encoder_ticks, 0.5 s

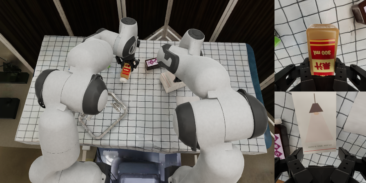R joints 34 15 -29 -127 22 136 15, 534 -173 143, -5 14 -99, -94 -34 0, 76. L joints -10 32 -7 -102 5 123 -50, 587 82 100, -18 6 -98, -25 -97 -1, 43. Camera 5 -9 1133, 39 2 -92, 5 -100 -1
2438,2217,1721,606,2295,3593,2222,76,1939,2417,1964,890,2105,3448,1478,43

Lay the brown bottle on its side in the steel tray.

2440,2217,1719,606,2299,3593,2221,76,1942,2415,1961,900,2098,3427,1484,3
